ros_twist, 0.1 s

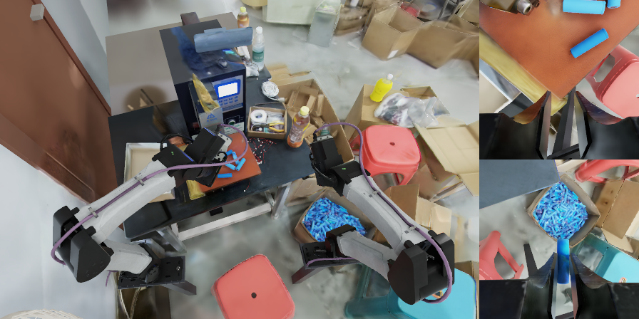R 230 -312 119, 58 -29 -76, -7 -95 31, 14. L 243 91 180, 50 -20 -84, -57 -81 -15, 26. Camera -150 12 887, 53 -4 -85, -10 -100 -2

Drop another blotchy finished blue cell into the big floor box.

right_twist: {linear: {x: 0.006, y: -0.122, z: -0.078}, angular: {x: 0.10, y: 0.10, z: -0.02}}
right_gripper: {position: 0.000}
left_twist: {linear: {x: 0.004, y: -0.092, z: 0.013}, angular: {x: 0.00, y: -0.03, z: -0.05}}
left_gripper: {position: 0.026}
